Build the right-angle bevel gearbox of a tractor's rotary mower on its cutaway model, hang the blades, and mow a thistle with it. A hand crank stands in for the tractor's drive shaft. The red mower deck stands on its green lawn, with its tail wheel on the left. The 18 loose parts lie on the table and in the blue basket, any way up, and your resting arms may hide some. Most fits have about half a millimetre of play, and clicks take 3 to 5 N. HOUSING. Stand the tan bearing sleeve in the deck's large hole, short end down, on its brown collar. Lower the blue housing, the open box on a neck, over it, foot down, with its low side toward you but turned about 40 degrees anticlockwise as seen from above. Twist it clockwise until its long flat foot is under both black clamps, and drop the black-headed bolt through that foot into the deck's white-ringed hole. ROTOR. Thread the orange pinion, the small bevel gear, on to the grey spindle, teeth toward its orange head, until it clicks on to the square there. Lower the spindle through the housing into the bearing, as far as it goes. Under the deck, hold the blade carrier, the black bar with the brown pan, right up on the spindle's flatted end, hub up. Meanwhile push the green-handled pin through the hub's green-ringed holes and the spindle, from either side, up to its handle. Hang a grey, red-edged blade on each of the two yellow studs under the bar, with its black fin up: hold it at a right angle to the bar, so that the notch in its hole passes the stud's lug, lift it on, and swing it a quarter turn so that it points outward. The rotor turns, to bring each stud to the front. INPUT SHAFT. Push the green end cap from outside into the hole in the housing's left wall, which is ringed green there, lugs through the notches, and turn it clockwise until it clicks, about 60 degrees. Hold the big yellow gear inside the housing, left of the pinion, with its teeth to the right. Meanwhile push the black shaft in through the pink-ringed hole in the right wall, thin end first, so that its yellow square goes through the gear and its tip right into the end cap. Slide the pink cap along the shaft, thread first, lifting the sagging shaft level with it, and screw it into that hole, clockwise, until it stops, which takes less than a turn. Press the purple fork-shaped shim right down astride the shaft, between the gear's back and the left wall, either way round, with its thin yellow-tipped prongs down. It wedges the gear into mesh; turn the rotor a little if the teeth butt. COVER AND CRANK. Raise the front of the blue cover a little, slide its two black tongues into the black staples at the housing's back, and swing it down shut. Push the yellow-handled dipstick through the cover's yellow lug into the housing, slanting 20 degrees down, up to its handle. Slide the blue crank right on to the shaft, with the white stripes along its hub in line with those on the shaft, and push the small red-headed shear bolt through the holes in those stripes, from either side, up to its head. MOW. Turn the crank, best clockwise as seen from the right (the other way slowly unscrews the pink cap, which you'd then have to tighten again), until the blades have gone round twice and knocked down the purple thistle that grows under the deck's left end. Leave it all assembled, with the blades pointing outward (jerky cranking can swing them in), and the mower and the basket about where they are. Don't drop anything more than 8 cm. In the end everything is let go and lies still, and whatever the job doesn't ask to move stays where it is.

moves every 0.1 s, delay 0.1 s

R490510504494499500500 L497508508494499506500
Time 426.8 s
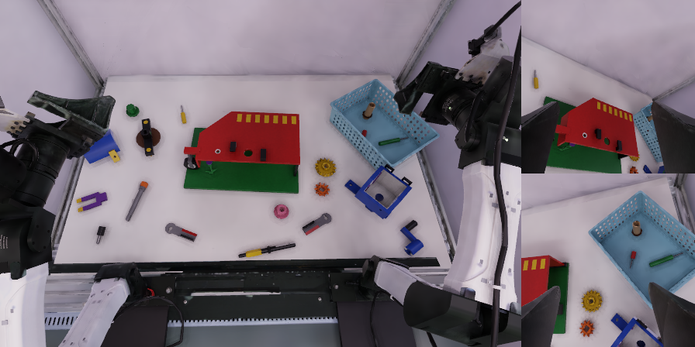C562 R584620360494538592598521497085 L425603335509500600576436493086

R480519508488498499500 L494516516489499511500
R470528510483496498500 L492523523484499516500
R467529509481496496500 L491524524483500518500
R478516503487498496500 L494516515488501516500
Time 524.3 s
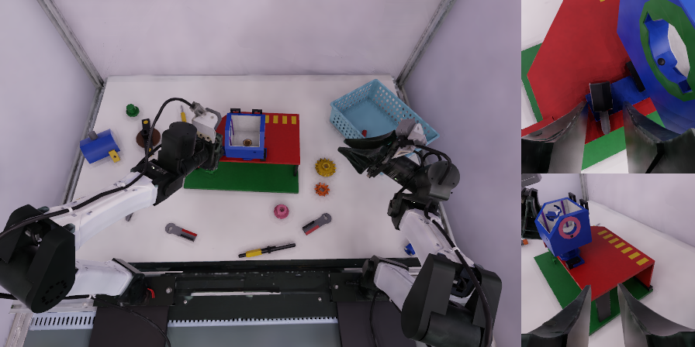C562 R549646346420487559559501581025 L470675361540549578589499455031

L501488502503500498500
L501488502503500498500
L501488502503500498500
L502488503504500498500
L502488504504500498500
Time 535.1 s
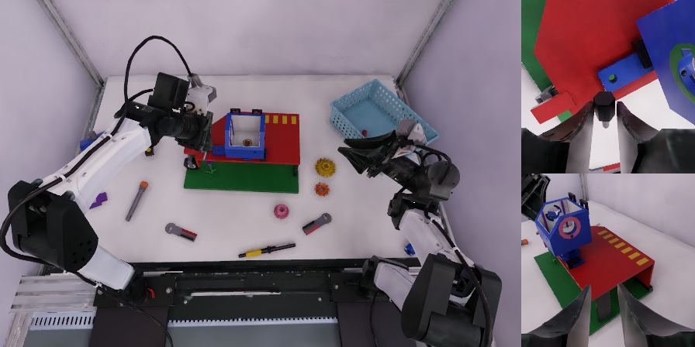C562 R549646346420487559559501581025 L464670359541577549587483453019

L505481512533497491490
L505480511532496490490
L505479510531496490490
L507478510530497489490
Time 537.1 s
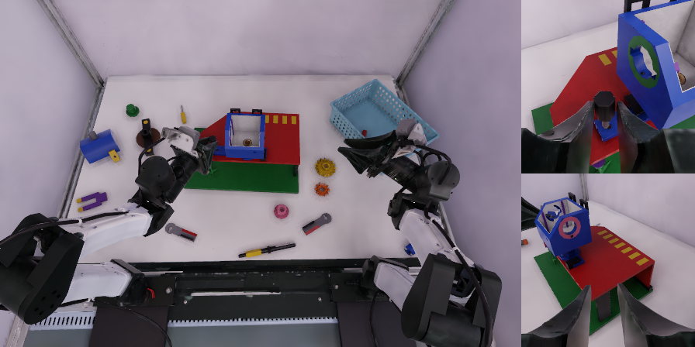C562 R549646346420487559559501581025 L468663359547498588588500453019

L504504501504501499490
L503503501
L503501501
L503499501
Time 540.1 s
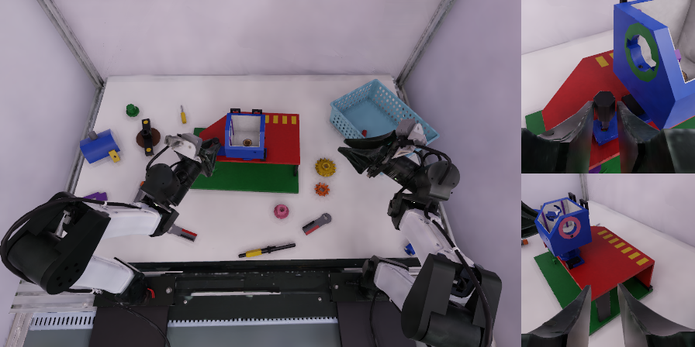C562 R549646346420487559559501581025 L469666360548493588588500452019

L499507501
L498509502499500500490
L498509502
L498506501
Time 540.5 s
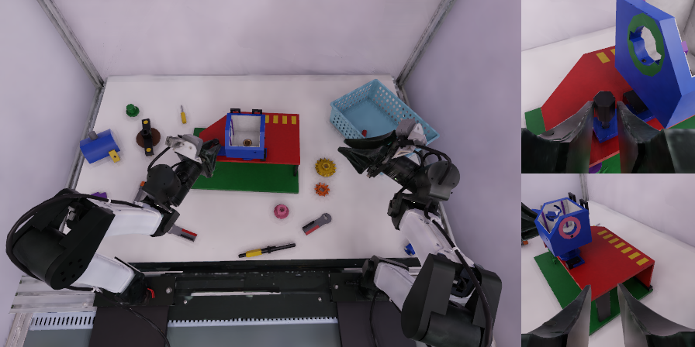C562 R549646346420487559559501581025 L469669360547493588588500453019

L499504500
hold
L499497500
L499497500
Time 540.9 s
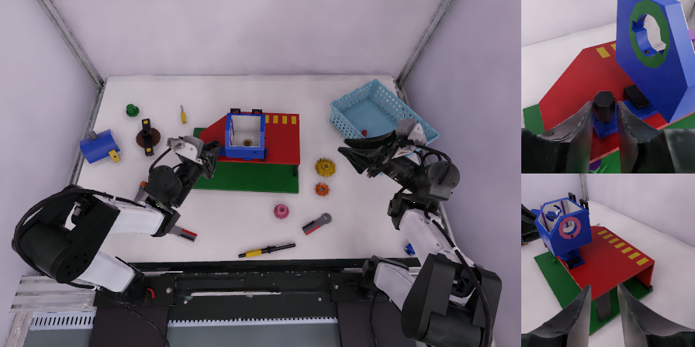C562 R549646346420487559559501581025 L469670360547494588588500453019

L499497500
L500497500
L500497500
L500498500
L500498500
L501498500
hold
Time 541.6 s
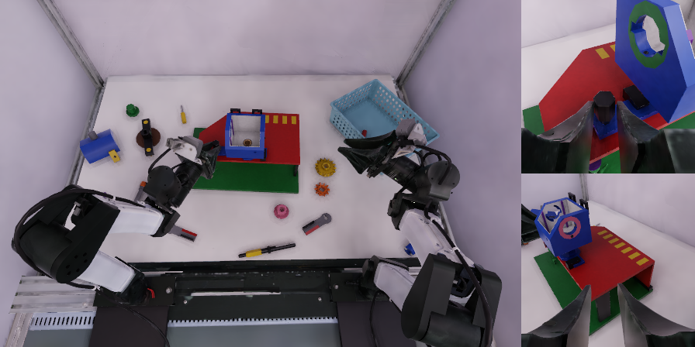C562 R549646346420487559559501581025 L469670360548494588588500452019

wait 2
L501502500
L500505500
L500508500
L500509500
L501511499
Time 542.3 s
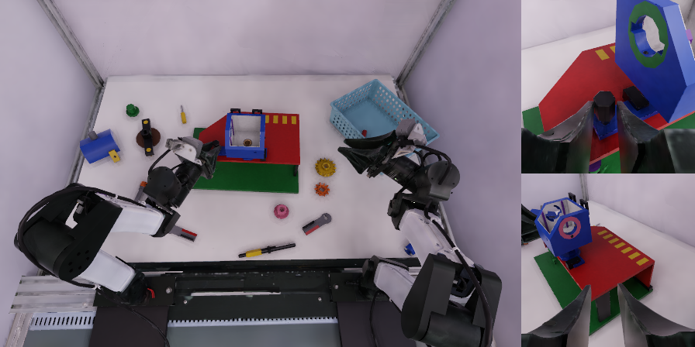C562 R549646346420487559559501581025 L469671360548493588588499452019

L501512499498500501490
L501511499
L501510499
L501509499
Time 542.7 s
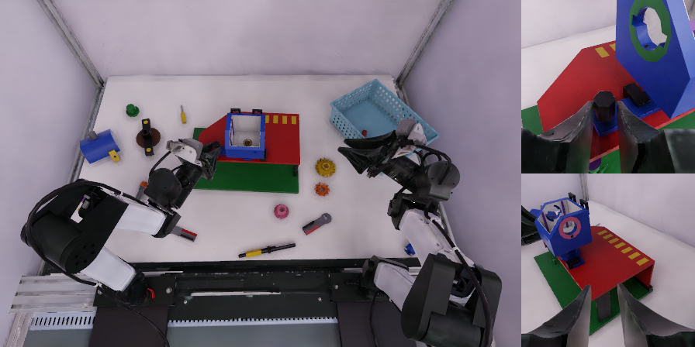C562 R549646346420487559559501581025 L469671360548492588588499452019

L501509499
L501509499
L500508499
L499506500
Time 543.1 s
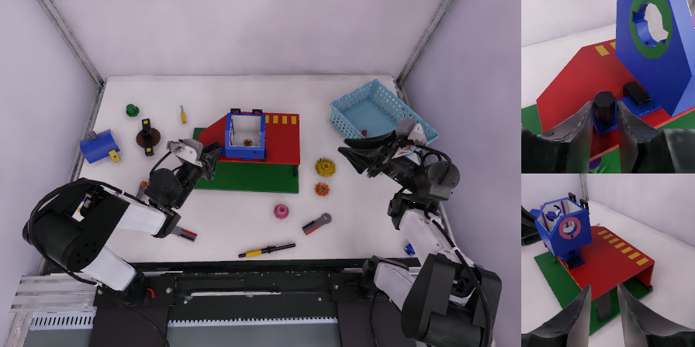C562 R549646346420487559559501581025 L469673360548493588588499452019

L499503500
L499503500
L500503500
L499503500
L499503500
L499503500
L499503500
L499503500
L499502500
L499502500
L499502500
L499502500
L499502500
L500502500
L500502500
L500502500
L499502500
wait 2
L500502500499500500514
L500502500499500500512
L500502500499500500511
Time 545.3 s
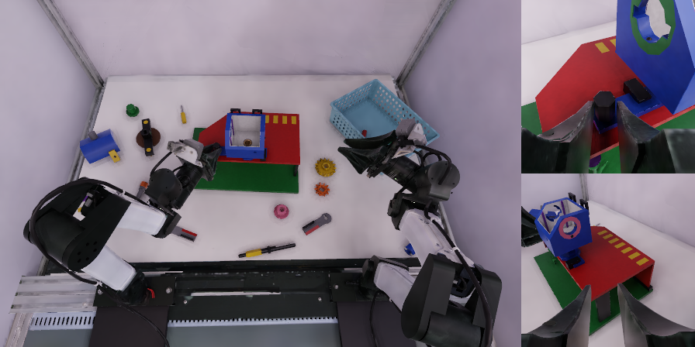C562 R549646346420487559559501581025 L469675360548496588588499452030

L501495501
L501495501
L501495501
L497490495
L494485489
L494486489
L496486493503500498500
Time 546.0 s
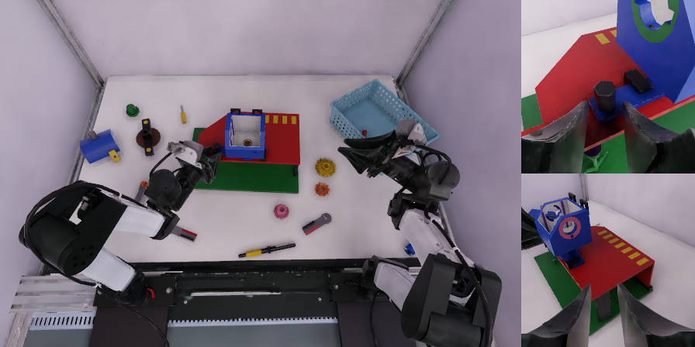C562 R549646346420487559559501581025 L467674357548497588588499452031

L499490499503500498500
L500495500
L501494500
L501494500
L500494500
L500494501
L500494501
L501494501
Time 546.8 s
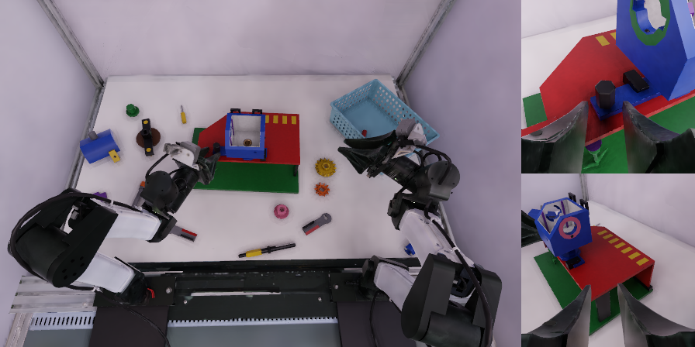C562 R549646346420487559559501581025 L467673357548496588588499452031

L501495500
L501496500
L500498500
hold
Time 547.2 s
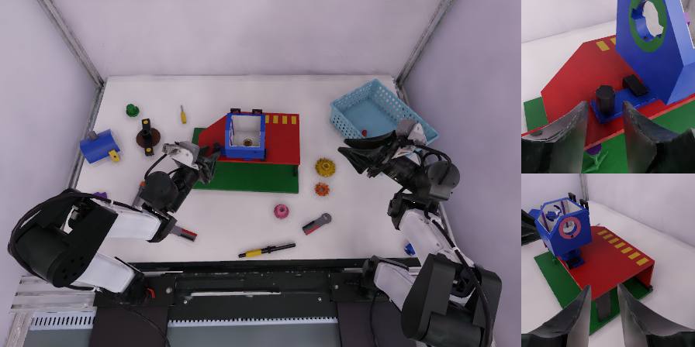C562 R549646346420487559559501581025 L467671357547494588588499452031

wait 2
L491495490499500504500
L481490480498500507500
L469489474493499511500
L463491473489498513500
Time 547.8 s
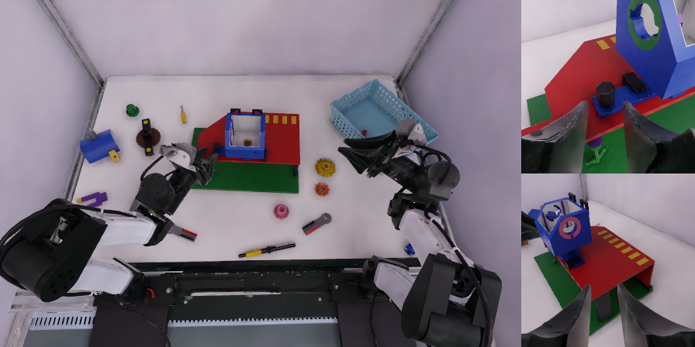C562 R549646346420487559559501581025 L464665353547493588588500453031

L468509480485498514500
L472538486475497519500
L474554493470497521500
L470555498468495522500
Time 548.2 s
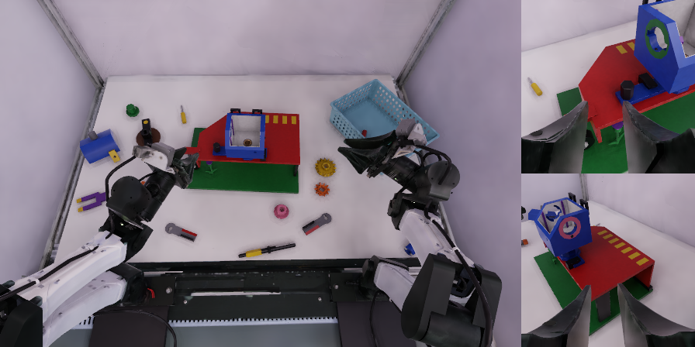C562 R549646346420487559559501581025 L453664348542506591591503458031

L467544499471493521500
L468536499473494520500
L468532499473494519500
L465533499472494519500
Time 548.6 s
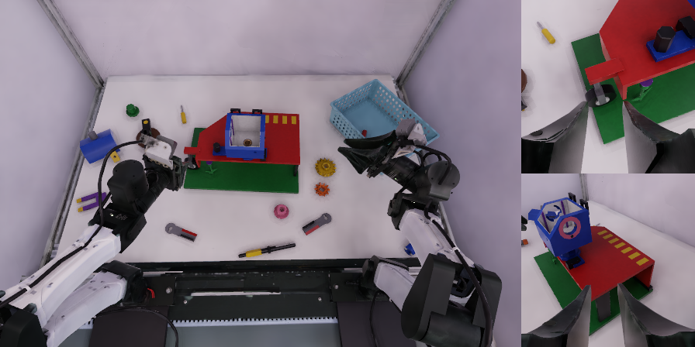C562 R549646346420487559559501581025 L444673349531534589593508464031

L464533497472494519500
L463530496472495518500
L463527495472495518500
L462524495472496517500
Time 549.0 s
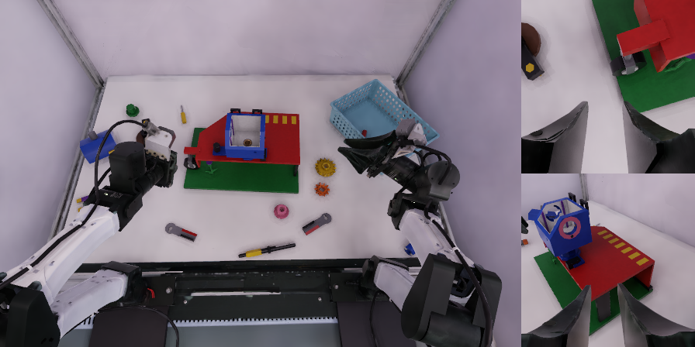C562 R549646346420487559559501581025 L434681350518559579594513469031

L462522494472497517500
L461521490471498516500
L461519488470499515500
L462517484469500513500
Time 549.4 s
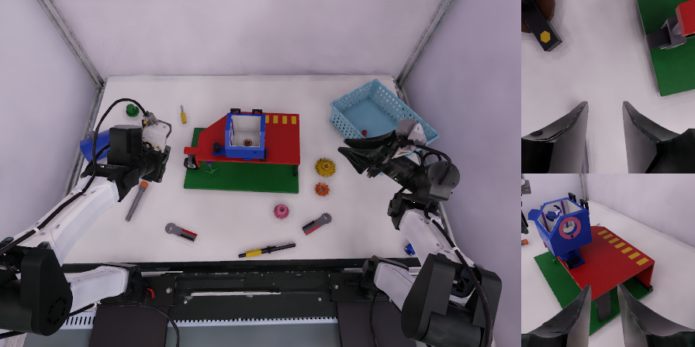C562 R549646346420487559559501581025 L424687352506578563594517470031

L462516481468501511500
L465515476467500508500
L469514472468500505500
L479510473474501503500
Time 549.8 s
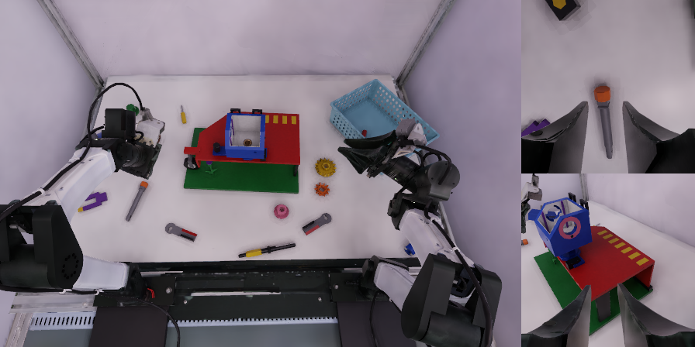C562 R549646346420487559559501581025 L414691350498591541594516469031

L485508471476500500500
L490505472478498498500
L491504475480497497500
L493503478483497497500
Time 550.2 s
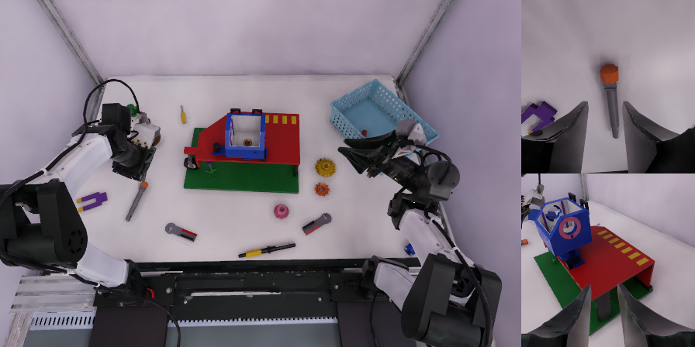C562 R549646346420487559559501581025 L409694346497597524594510469031

L497502477484497496500
L499500478484497494500
L499500479484496493500
L500500478484494492500
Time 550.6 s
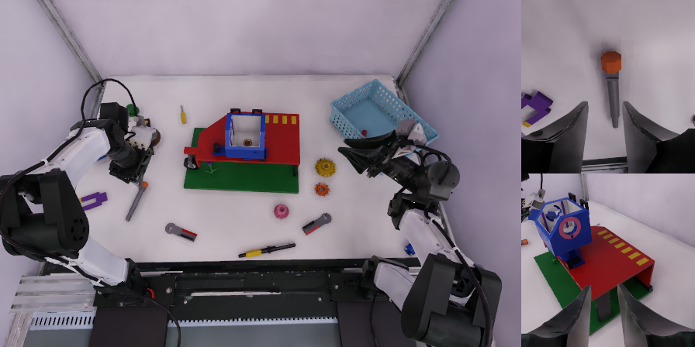C562 R549646346420487559559501581025 L408695343499599515596506471031

L501500479485495493500
L504498481488496494500
L505496485491498495500
L505496486492499496500
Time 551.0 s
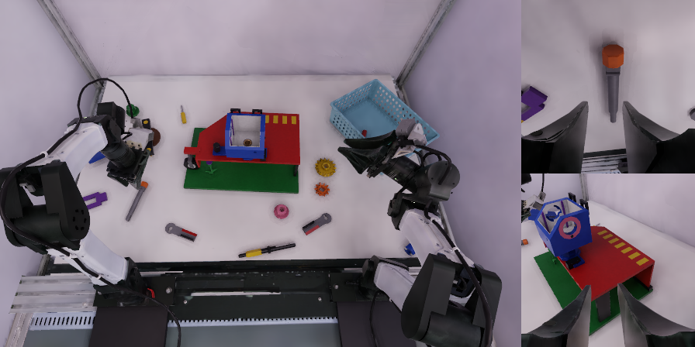C562 R549646346420487559559501581025 L407696342501600509597501475031

L504496487493499496500
L504496488493499496500
L503496489494499496500
L502498490495500497500
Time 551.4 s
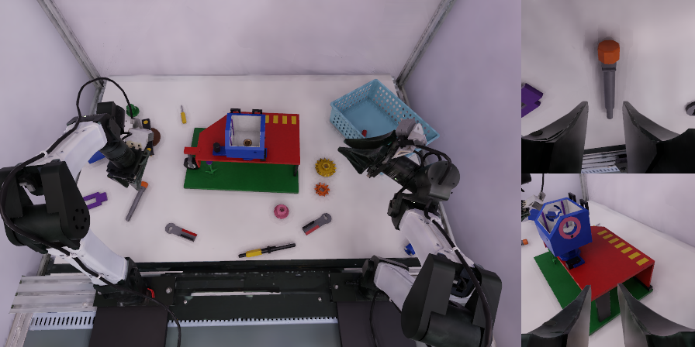C562 R549646346420487559559501581025 L407695341503600506597499475031

L502499491496500498500
L501500494
L501500498
hold
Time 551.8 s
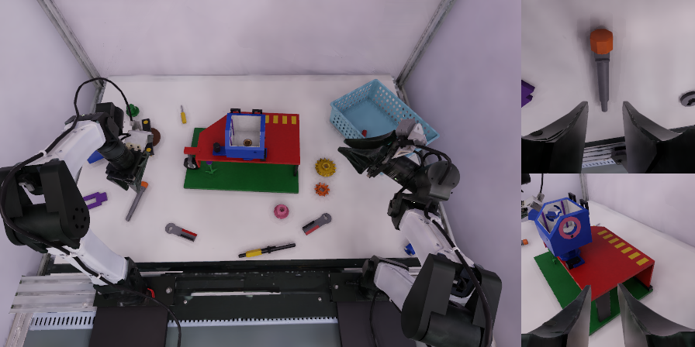C562 R549646346420487559559501581025 L408695338505600502597496476031

hold
L499500502
L499500502
L499500502
L499500502
L499500502
L500500502
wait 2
L498510501500502502500
L496518500500503502500
L495523499500504502500
L497526496499503502500
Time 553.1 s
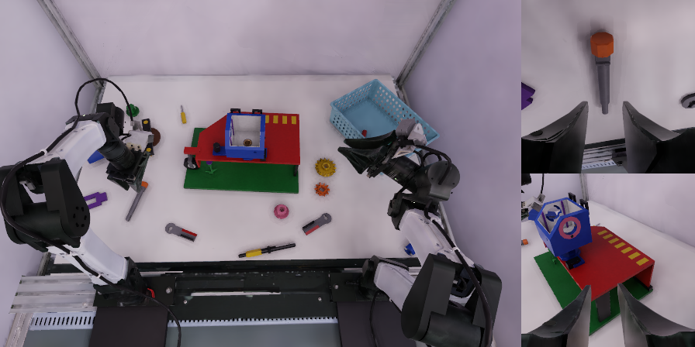C562 R549646346420487559559501581025 L408697339505600503597496475031

L498524495498502502500
L498521496
L498519496498500502500
L499517495
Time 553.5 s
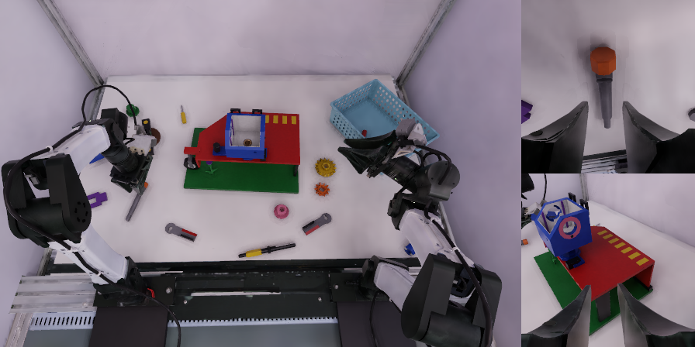C562 R549646346420487559559501581025 L408702340505600503596496474031

L499516494498499501500
L500516493
L500516492
L500513492
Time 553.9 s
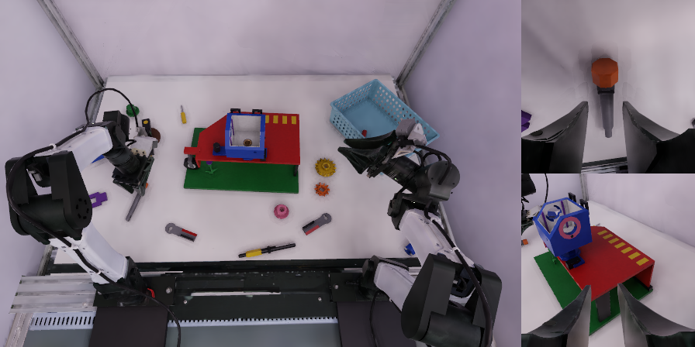C562 R549646346420487559559501581025 L408705340505600503596496474031

L500511493
L500508492
L500507492
L500507491497499501500
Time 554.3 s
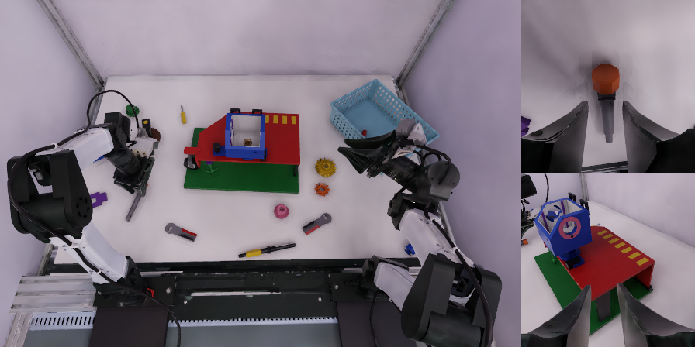C562 R549646346420487559559501581025 L408706341505600504596496474031

L500507491497499501500
L500506491497499501500
L500504494
L500501498
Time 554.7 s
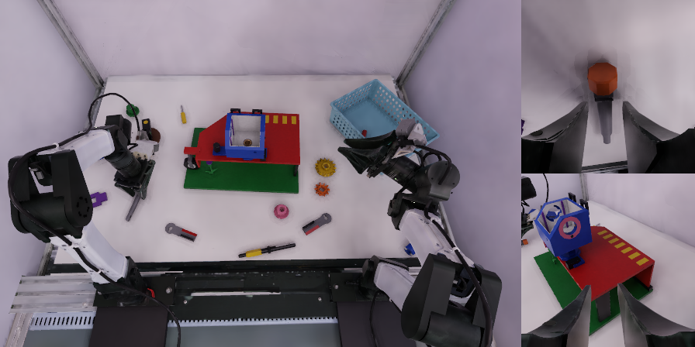C562 R549646346420487559559501581025 L408708338505600501597496475031

hold
hold
hold
hold
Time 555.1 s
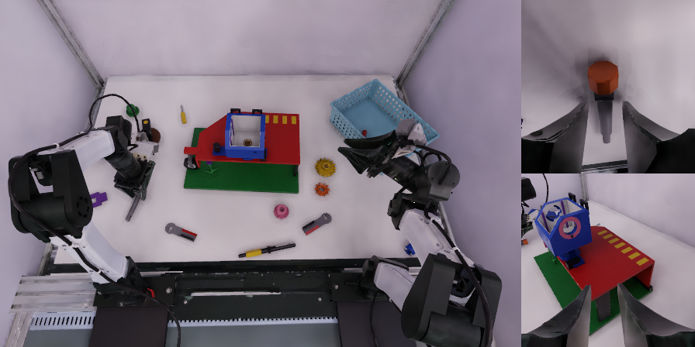C562 R549646346420487559559501581025 L408708338504600501597496475031

L500500501500500500470
L500500501500501500470
L500500501500500500481
L500500501500501500488
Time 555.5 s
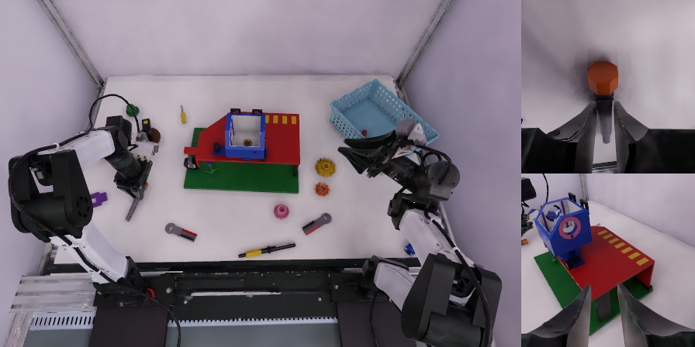C562 R549646346420487559559501581025 L408708338504600501597496476014

L500500501500500500488
L500500501500500500488
L500499501
L500499501
L500499501
L500500501
L500485502
L500470503
L500468504
L506461507505500499490
L512458509508499498490
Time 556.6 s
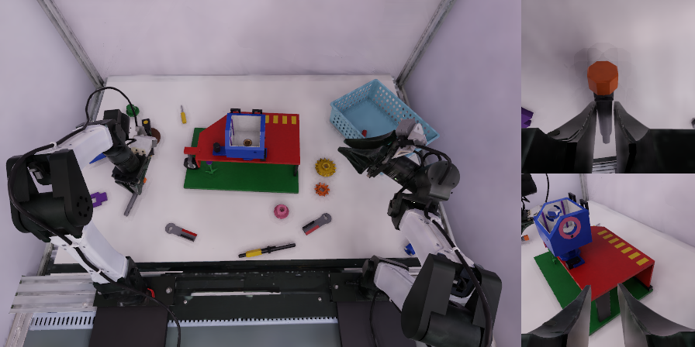C562 R549646346420487559559501581025 L407703341504600502597497476014

L518450513512499496490
L517455514512500496490
L518457519515501495490
L519460521516502495490
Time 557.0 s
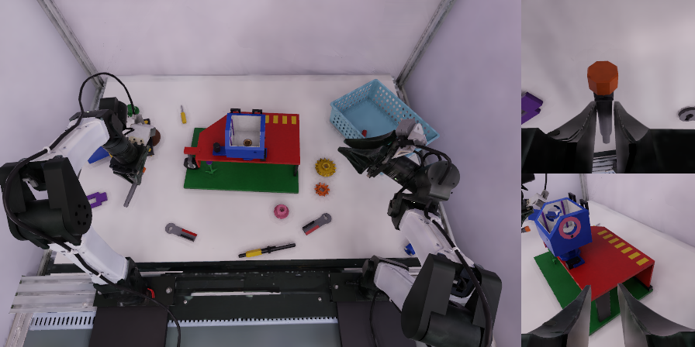C562 R549646346420487559559501581025 L410693346504599511597499476014

L520461523517503494490
L524454526520504493490
L525448527522505493490
L524450526522505493490
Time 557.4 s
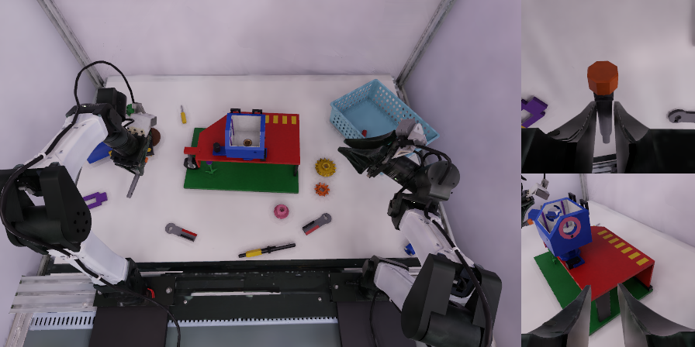C562 R549646346420487559559501581025 L414686351507597521596499473014

L526447527523506492490
L527446526523506492490
L528444526523506491490
L530439525525506491490
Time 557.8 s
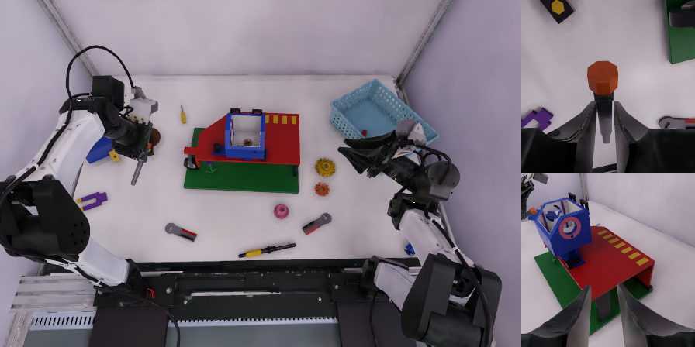C562 R549646346420487559559501581025 L419676357512593535595499468014

L530436522525506490490
L530434520525506490490
L524445516521505492490
L525445514521506491490
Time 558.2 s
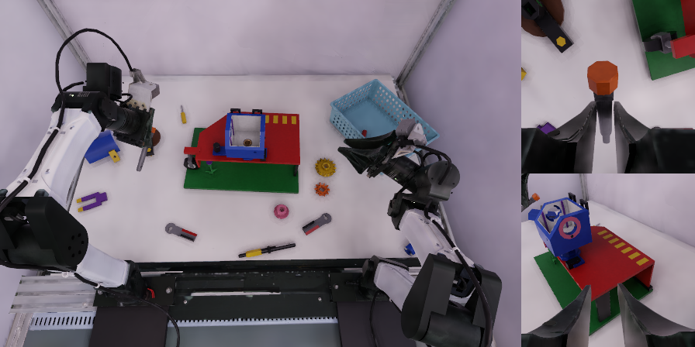C562 R549646346420487559559501581025 L425664361518586548593500464014

L526443512521506491490
L529436512523507490490
L525441511522506491490
L525437508523507491490
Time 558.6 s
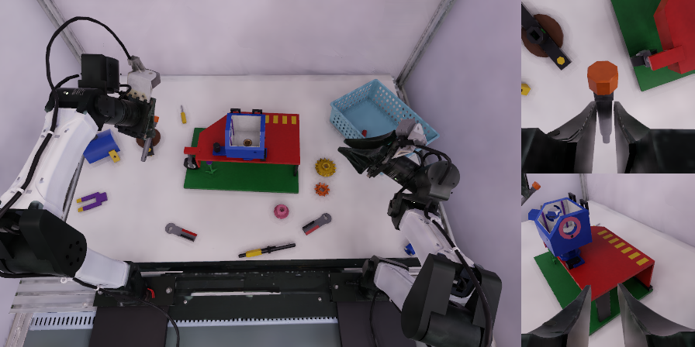C562 R549646346420487559559501581025 L430655363524579556592500461014

L525436505522507491490
L528431505524508490490
L525438504521507491490
L524437501522507491490
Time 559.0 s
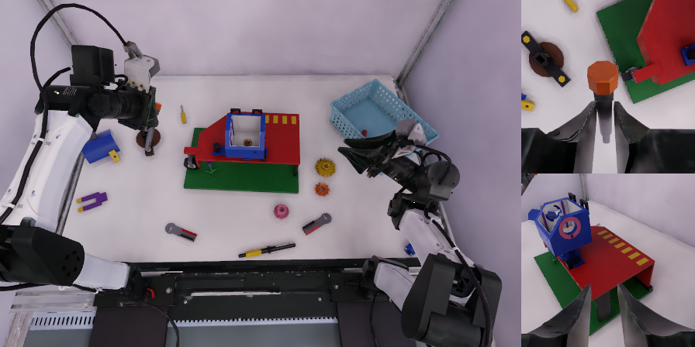C562 R549646346420487559559501581025 L434645364530571564590500457014

L524435498522508491490
L527429496524509490490
L523436497521508491490
L523433494522508491490
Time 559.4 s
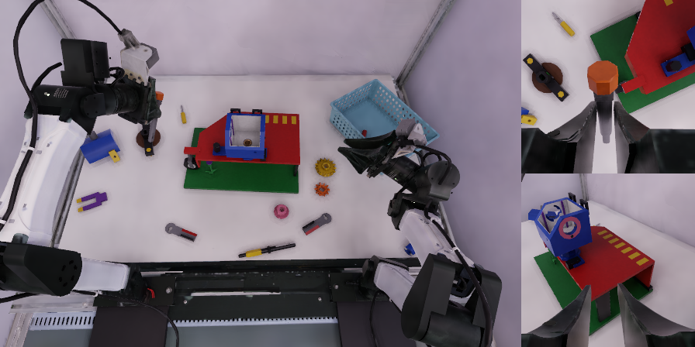C562 R549646346420487559559501581025 L439635364536563569588501453014

L523432492522509490490
L526430488523510490490
L522436489521509491490
L522433486522509491490
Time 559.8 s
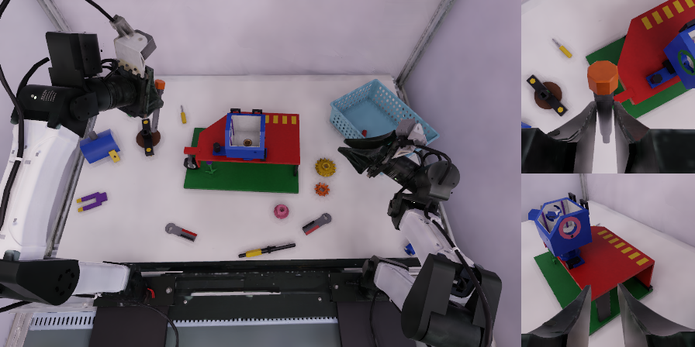C562 R549646346420487559559501581025 L443625362542554573586502449014

L522432484523509490490
L524428481524510490490
L520436483521509491490
L520433480522510491490
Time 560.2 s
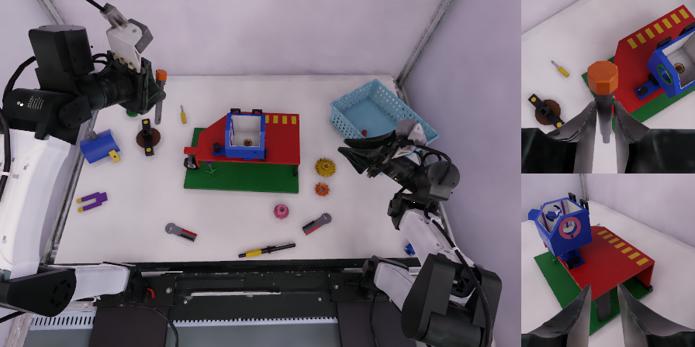C562 R549646346420487559559501581025 L448615359549544576583504444014

L520433477522510490490
L523431472523512490490
L519438475521510491490
L518434472522511491490
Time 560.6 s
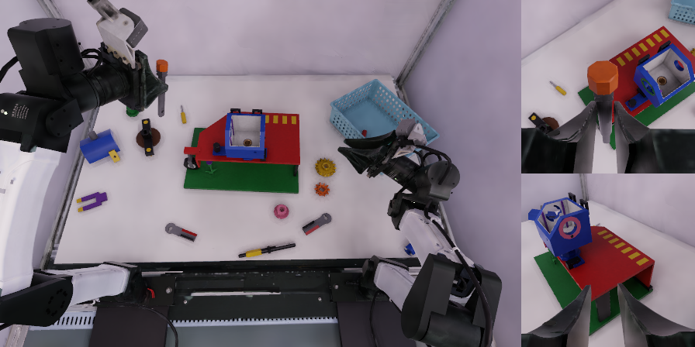C562 R549646346420487559559501581025 L452605355555534576579506440014

L518434470522511490490
L520432466522513490490
L517440470520511491490
L516439466521511491490
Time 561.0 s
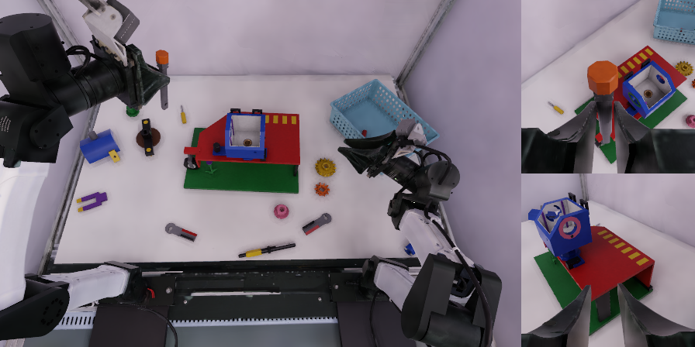C562 R549646346420487559559501581025 L456595350562523575575508435014

L516439463521512490490
L518437458522514490490
L514442464520512491490
L514442461520513490490
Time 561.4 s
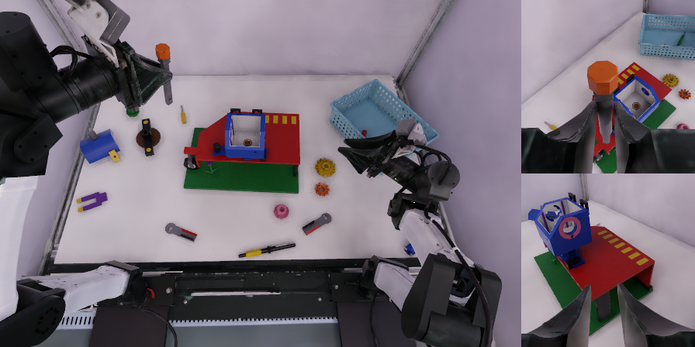C562 R549646346420487559559501581025 L461587343569513571570511429014

L515443458520514490490
L518443453521516490490
L520442447522519489490
L521442444522520489490
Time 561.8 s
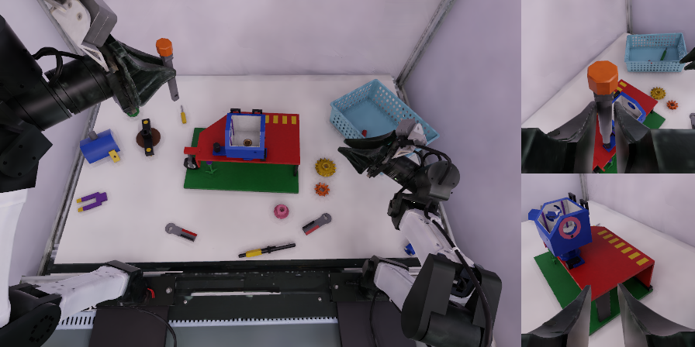C562 R549646346420487559559501581025 L466579336577503563562515423014

L518447449520518490490
L524459453518521491490
L530470457515524491490
L524477466513520492490
